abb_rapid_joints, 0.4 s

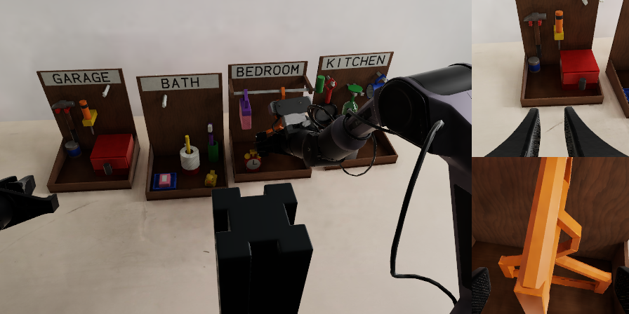R joints 10 124 -63 12 -26 -9, 524 -159 67, 84 17 -52, 20 -98 0, 96. L joints -2 54 -7 4 -22 -3, 278 300 189, 94 -1 -34, -1 -100 0, 19. Camera -132 -8 579, 76 -5 -65, -7 -100 0
T_ROB_R: MoveAbsJ [9.9,124.4,-63.4,12.4,-26.0,-8.7], vmax, fine, tool0;
T_ROB_R: g_MoveTo 95.6;
T_ROB_L: MoveAbsJ [-1.6,53.7,-7.4,3.7,-22.1,-3.0], vmax, fine, tool0;
T_ROB_L: g_MoveTo 18.7;

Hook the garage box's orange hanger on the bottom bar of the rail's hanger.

T_ROB_R: MoveAbsJ [9.7,113.5,-51.0,12.2,-27.9,-8.1], vmax, fine, tool0;
T_ROB_R: g_MoveTo 96.7;
T_ROB_L: g_MoveTo 18.3;
